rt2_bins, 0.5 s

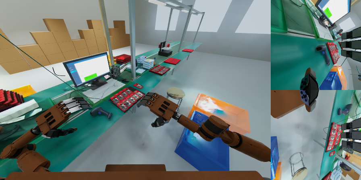R 454 -117 141, 9 -4 -99, -99 4 -10, 114, tips -129 -30 147, -226 -162 111, -203 -195 108, -176 -221 95. L 440 424 116, 33 -1 -94, 94 1 33, 121, tips -131 38 143, -217 178 106, -191 208 105, -161 233 94. Base. Camera 83 -2 672, 79 0 -61, 0 -100 0

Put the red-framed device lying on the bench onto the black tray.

0 128 128 128 128 128 128 0 128 128 128 128 128 128 128 128 128 128 128 128 128 128 128 128 128 128 0 128 128 128 128 128 128 128 128 128 128 128 128 140 122 134
